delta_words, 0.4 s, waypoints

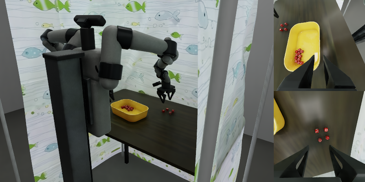R 193 517 1248, 9 99 8, 79 -12 61, 59. L -163 506 1226, 54 74 -40, -72 16 -68, 25. Camera 616, 0 34 94, 100 0 0

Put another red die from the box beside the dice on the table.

R up 2 tipaway 0 open 2 L right 2 up 4 away 1 tipright 1 open 1
